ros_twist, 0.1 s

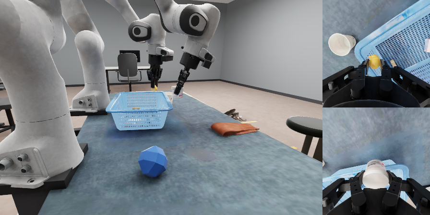R 397 14 155, -35 9 -93, -27 -96 1, 49. L 315 215 151, -5 9 -99, -56 -82 -5, 26. Camera 240 -663 294, 12 95 -30, 99 -13 0

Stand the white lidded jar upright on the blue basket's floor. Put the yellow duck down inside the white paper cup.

right_twist: {linear: {x: -0.140, y: 0.055, z: 0.002}, angular: {x: 0.01, y: 0.01, z: 0.31}}
right_gripper: {position: 0.010}
left_twist: {linear: {x: 0.068, y: 0.044, z: 0.016}, angular: {x: -0.04, y: -0.04, z: 0.45}}
left_gripper: {position: 0.000}
